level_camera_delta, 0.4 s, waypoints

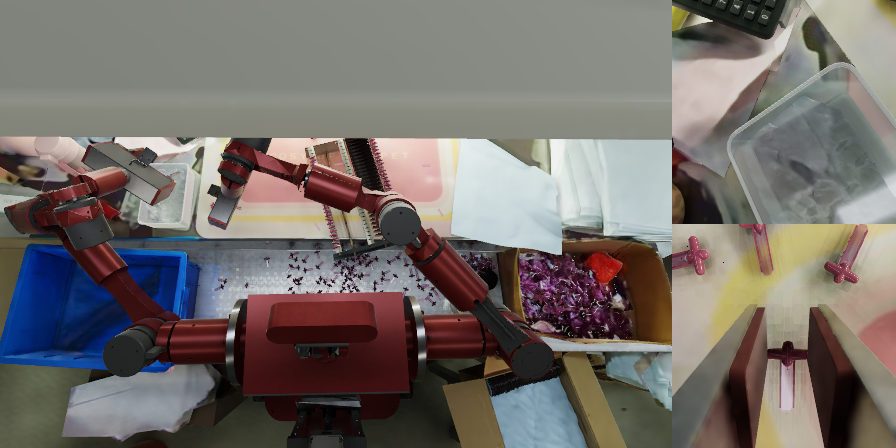R -284 853 307, -32 94 12, 33 -1 94, 16. L -441 757 375, 1 81 58, 81 34 -49, 92. Base. Camera 1036, 0 96 28, 100 0 0

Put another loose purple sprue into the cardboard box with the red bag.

R626451564511514481484 L500500500500500500499
